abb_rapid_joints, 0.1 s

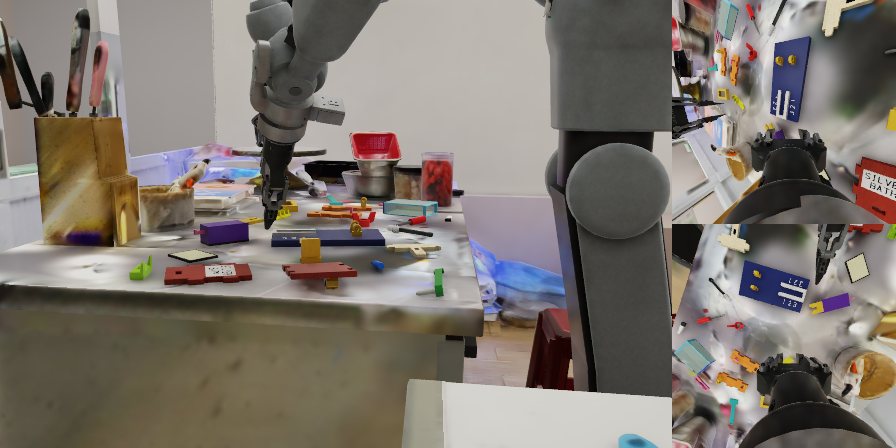R joints -150 -74 90 62 18 -11 -72, 596 -141 113, 2 -9 -100, 88 48 -3, 30. L joints 156 49 -86 -89 12 -11 21, 558 63 61, 29 -50 -82, -29 77 -57, 57. Camera 256 1110 236, 17 -97 -18, -99 -17 0
T_ROB_R: MoveAbsJ [-149.9,-74.2,90.2,61.5,17.8,-10.6,-71.6], vmax, fine, tool0;
T_ROB_R: g_MoveTo 30.2;
T_ROB_L: MoveAbsJ [156.4,48.6,-86.0,-89.2,11.7,-10.8,21.2], vmax, fine, tool0;
T_ROB_L: g_MoveTo 56.9;

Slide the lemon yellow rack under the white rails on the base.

T_ROB_R: MoveAbsJ [-150.8,-74.2,90.0,57.8,19.6,-16.3,-72.6], vmax, fine, tool0;
T_ROB_R: g_MoveTo 29.6;
T_ROB_L: MoveAbsJ [156.5,48.5,-85.9,-89.0,11.9,-10.8,21.1], vmax, fine, tool0;
T_ROB_L: g_MoveTo 58.2;
